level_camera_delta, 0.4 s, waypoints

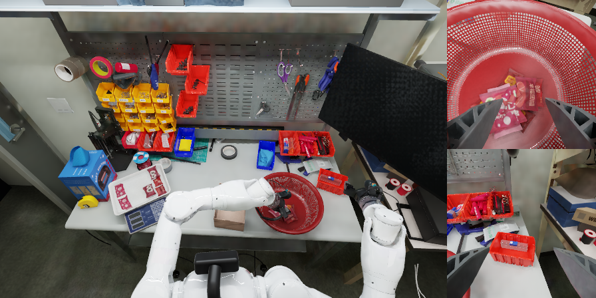R 589 860 558, 23 47 85, 97 0 -26, 77. L 285 1010 522, 53 82 21, 38 -1 -92, 52. Camera 1120, -1 74 67, 100 2 0

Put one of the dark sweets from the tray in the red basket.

R500500500500500500500 L386453532500471503501
